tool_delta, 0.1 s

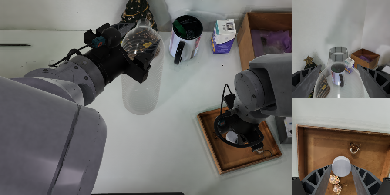R 248 820 332, 0 100 0, -37 0 93, 31. L 16 566 438, 60 24 76, 78 1 -62, 62. Camera 847, 3 88 47, 100 -4 0

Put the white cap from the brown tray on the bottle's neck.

R504503456499499496489 L500500500500500500496
